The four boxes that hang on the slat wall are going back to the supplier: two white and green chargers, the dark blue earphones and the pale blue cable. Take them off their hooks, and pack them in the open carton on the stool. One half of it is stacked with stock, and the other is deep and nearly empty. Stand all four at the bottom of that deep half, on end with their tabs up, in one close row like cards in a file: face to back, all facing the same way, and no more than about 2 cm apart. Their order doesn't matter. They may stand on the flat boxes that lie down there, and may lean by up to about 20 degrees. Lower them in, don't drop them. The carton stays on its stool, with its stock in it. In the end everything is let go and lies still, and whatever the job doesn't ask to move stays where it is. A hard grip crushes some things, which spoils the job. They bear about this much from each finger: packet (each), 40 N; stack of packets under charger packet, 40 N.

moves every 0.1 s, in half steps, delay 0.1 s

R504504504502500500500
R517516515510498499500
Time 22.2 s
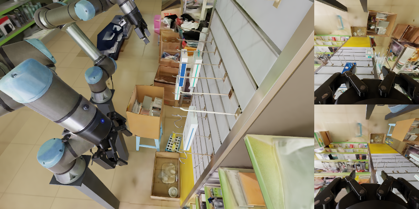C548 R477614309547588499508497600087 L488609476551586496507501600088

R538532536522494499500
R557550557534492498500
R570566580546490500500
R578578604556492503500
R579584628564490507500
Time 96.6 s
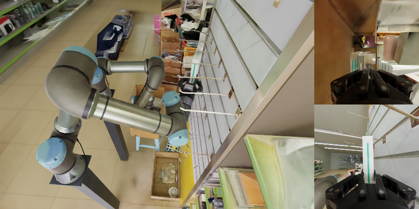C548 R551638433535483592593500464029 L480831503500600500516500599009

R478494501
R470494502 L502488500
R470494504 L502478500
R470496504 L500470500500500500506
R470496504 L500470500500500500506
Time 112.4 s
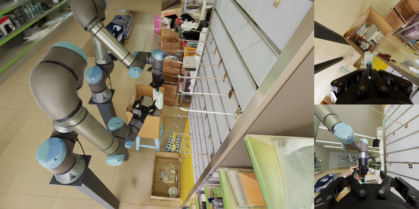C548 R487680430540483590592500460080 L498714481501600502579498561003

L400618611498426500498
L395600598498430502498
L396580580498438500498
L405562563498446502498
L416548546498456500498
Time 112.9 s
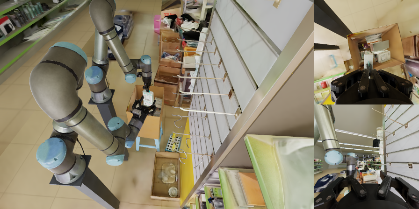C548 R487680430540483590592500460080 L474739506501600500531500595003

L436534531500466502498
L459520518500480500498
L482508507500490502498
L494502502
hold
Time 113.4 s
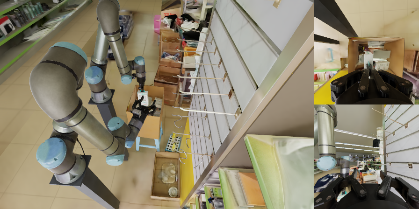C548 R487680430540483590592500460080 L466743510499600500515500599003

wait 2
L504506502
L520526503
L540556506
L554588507
L557614509
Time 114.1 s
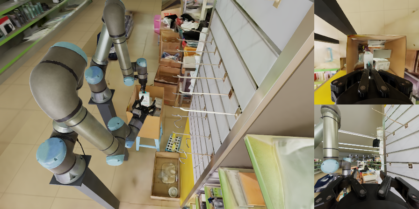C548 R487680430540483590592500460080 L472751511500600500515500599003

L548632507
L536638506
L520632505
L510610503
L500574502
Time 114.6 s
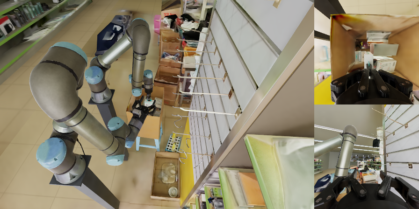C548 R487680430540483590592500460080 L480780512500600500515500599003

L498534500
L498510500
hold
hold
hold
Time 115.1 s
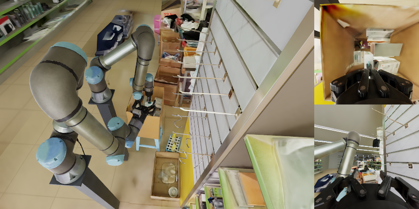C548 R487680430540483590592500460080 L480784512500600500515500599003

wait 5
L500510498
L500520498
L502528500
L502528500
L502530500
L502528500
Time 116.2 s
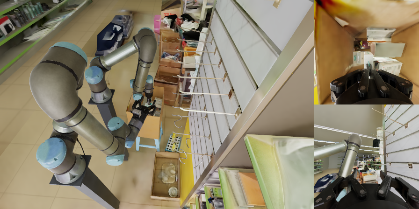C548 R487680430540483590592500460080 L480790512499600500515500599003

L502528500
L502528500
L502530500
L502528500
L502528498
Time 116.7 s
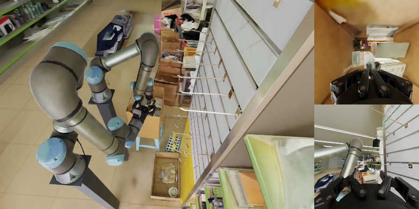C548 R487680430540483590592500460080 L480796512499600500515500599003

L502528498
L502528500
L502528500
L502528500
L502530500
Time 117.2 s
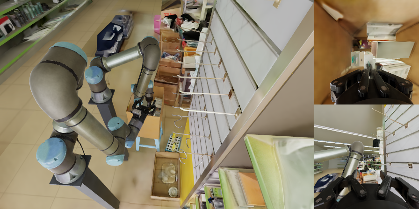C548 R487680430540483590592500460080 L480802512499600500515500599003

L504528500
L504528500
L502528498
L502530498
L502528498
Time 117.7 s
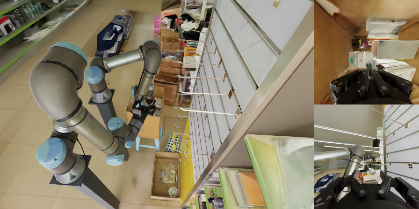C548 R487680430540483590592500460080 L480810512499600500515500599003

L504528500
L502528500
L502530500
L502528500
L502528500
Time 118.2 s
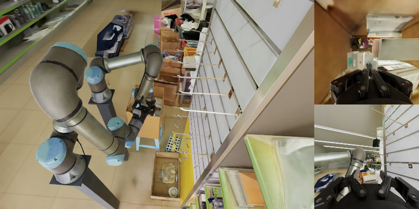C548 R487680430540483590592500460080 L481816512499600500515500599003

L502528500
L502528498
L502528498
L502528498
L504530500
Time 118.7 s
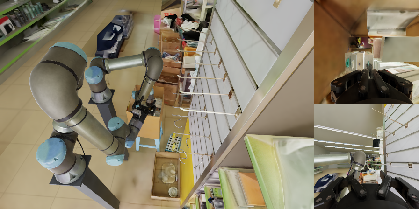C548 R487680430540483590592500460080 L481823512499600500515500599003

L504528500
L502528498
L500528496
L502526494
L502526492
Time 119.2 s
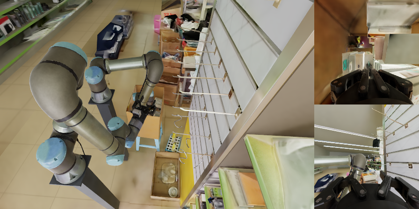C548 R487680430540483590592500460080 L481828512499600500515500599003

L500522494
L500522496
L502514498
L502510498
L502504498
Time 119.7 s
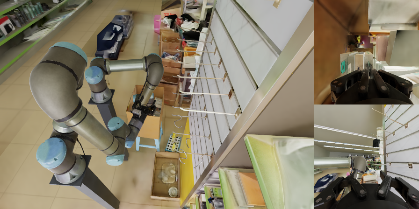C548 R487680430540483590592500460080 L481833511499600500515500599003

hold
L502500500500502498514
L502500500500502498507
L502500500500500500506
L500500500500498500495
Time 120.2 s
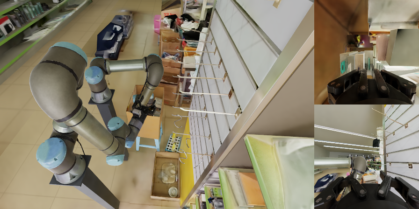C548 R487680430540483590592500460080 L481833511500600500516500599012

L500490500
L504478500
L500470500500502500509
L502470500500502500509
L500470498500500500518
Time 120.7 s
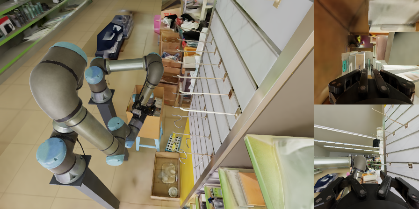C548 R487680430540483590592500460080 L481830511500600500516500599014

L500470498500500500510
L500472492500500500523
L501472490500500500514
L499474484500500500527
L499474486500500500515
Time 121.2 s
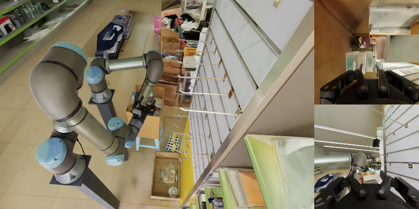C548 R487680430540483590592500460080 L481823509500600500515500599044

L499484490500500500513
L502492496
hold
hold
hold
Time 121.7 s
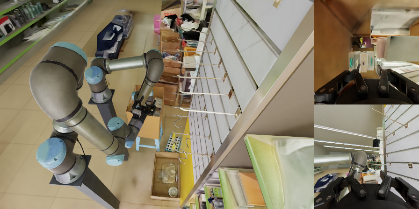C548 R487680430540483590592500460080 L481821508500600500515500599057

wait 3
L500484500
L504444500
L504390498
L498344496
L484320493
L466316494
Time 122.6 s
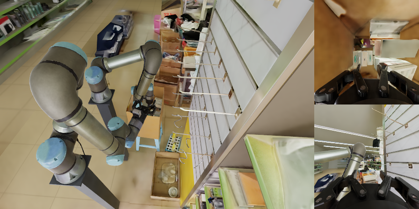C548 R487680430540483590592500460080 L480796507500600500515500599057

L454334492
L450370495
L464418494
L482464497
L496492500
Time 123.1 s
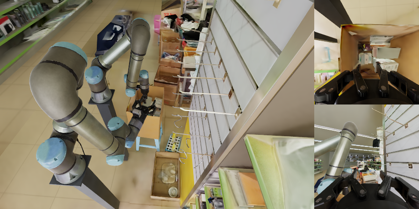C548 R487680430540483590592500460080 L471770506500600500515500599057

hold
hold
hold
hold
hold
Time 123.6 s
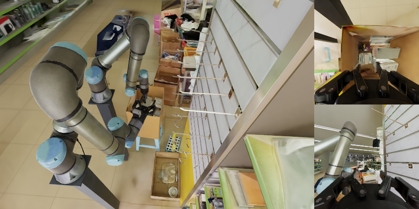C548 R487680430540483590592500460080 L471770506500600500515500599057

hold
hold
hold
hold
hold
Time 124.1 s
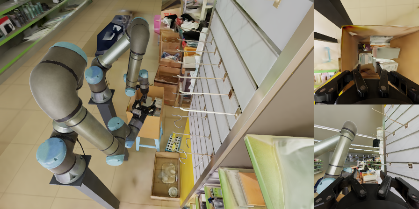C548 R487680430540483590592500460080 L471770506500600500515500599057

hold
hold
hold
hold
hold
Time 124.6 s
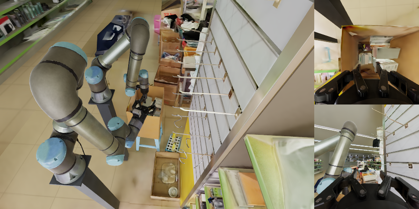C548 R487680430540483590592500460080 L471770506500600500515500599057

done
